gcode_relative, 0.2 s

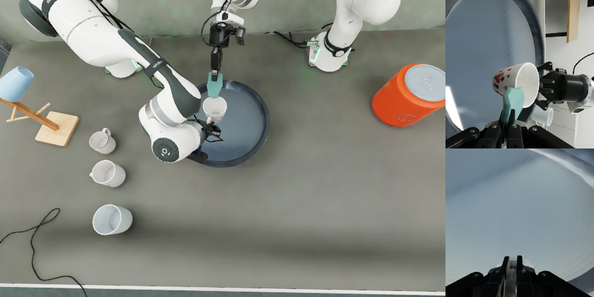R 412 -48 149, -58 23 -78, -38 -93 1, 13. L 260 -27 235, 83 -16 -54, 53 -7 84, 7. Camera 799 40 936, -34 -5 -94, 0 100 -5

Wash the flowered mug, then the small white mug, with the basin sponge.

T1 G91 G1 X-0.4 Y-0.1 Z0.2 A0.0 B0.0 C0.0 S0.0
T2 G91 G1 X10.7 Y-14.5 Z-0.4 A0.0 B-0.2 C0.3 S0.0
